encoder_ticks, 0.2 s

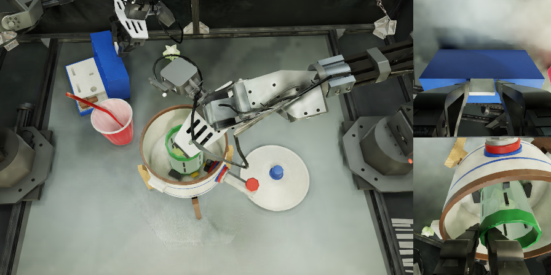R joints 12 10 -3 -24 68 60, -20 3 209, 30 36 -89, -76 66 1, 4. L joints 41 28 -13 9 99 21, 286 204 109, -16 39 -91, -92 -38 0, 32. Camera -317 -14 778, 44 -1 -90, -3 -100 0
2181,2157,2012,1770,2823,2732,4,2512,2363,1905,2154,3172,2282,32

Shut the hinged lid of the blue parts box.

2181,2157,2012,1770,2824,2734,0,2515,2348,1922,2153,3159,2285,31
